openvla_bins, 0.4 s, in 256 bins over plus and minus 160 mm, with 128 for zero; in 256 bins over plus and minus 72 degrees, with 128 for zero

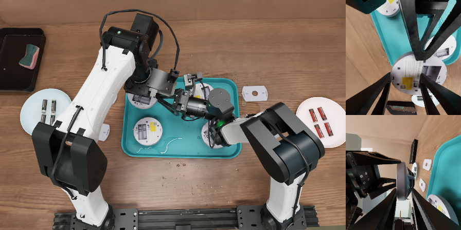R -40 -52 722, -97 -23 11, 6 22 97, 30. L -82 -89 716, 4 21 98, -26 95 -19, 53. Camera 809, -1 -33 -94

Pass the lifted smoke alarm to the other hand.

128 128 127 128 128 128 0 127 127 128 128 128 128 34
